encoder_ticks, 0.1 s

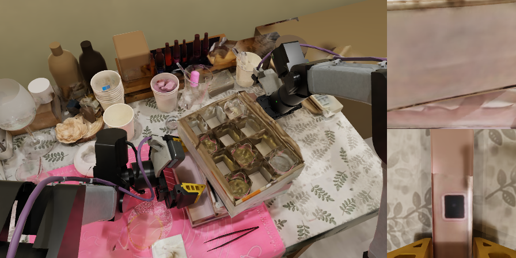R joints -2 119 80 -28 -6 -9, 465 -267 14, 37 10 -92, 15 -99 -4, 25. L joints -22 116 52 33 66 29, 332 -22 83, -1 -98 -21, -100 1 2, 93. Camera 14 77 693, 55 -17 -82, -30 -95 0
2024,3408,2954,1726,1978,1944,25,1802,3368,2634,2422,2800,2374,93

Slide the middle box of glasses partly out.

2022,3414,2963,1744,2000,1945,21,1783,3380,2640,2431,2781,2381,93
